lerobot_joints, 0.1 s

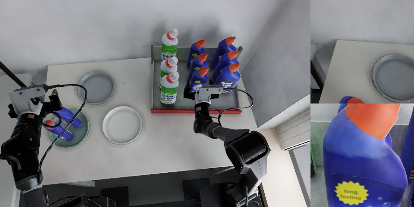R joints 22 110 -43 36 -54 -17, 455 -213 128, 97 -8 -23, -9 -100 0, 93. L joints 19 62 -62 -24 34 22, 341 358 329, 85 13 -51, 15 -99 0, 92. Camera 18 12 974, 39 -3 -92, -8 -100 0
{"right_j1.pos": 21.9, "right_j2.pos": 110.3, "right_j3.pos": -42.7, "right_j4.pos": 35.8, "right_j5.pos": -53.6, "right_j6.pos": -17.0, "right_grip.pos": 99, "left_j1.pos": 18.8, "left_j2.pos": 61.9, "left_j3.pos": -61.9, "left_j4.pos": -24.0, "left_j5.pos": 33.7, "left_j6.pos": 22.0, "left_grip.pos": 98}

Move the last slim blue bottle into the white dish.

{"right_j1.pos": 23.5, "right_j2.pos": 105.9, "right_j3.pos": -37.5, "right_j4.pos": 37.9, "right_j5.pos": -55.1, "right_j6.pos": -17.1, "right_grip.pos": 100, "left_j1.pos": 25.3, "left_j2.pos": 59.3, "left_j3.pos": -55.9, "left_j4.pos": -32.7, "left_j5.pos": 39.2, "left_j6.pos": 33.6, "left_grip.pos": 100}
